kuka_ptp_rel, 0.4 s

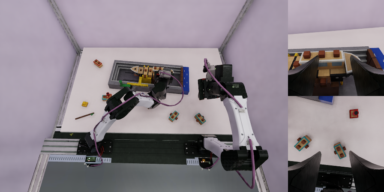R joints 1 63 69 -63 -4 -6, 241 -294 210, 55 8 -83, 15 -99 0, 54. L joints -55 133 80 66 -46 8, 444 -96 148, 98 -14 15, -14 -99 0, 60. Camera -168 6 935, 48 2 -88, 2 -100 -2

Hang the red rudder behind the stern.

R: GRIP(53.0)
L: PTP_REL {A1 -0.77, A2 -1.26, A3 -1.61, A4 0.55, A5 -0.84, A6 0.10}
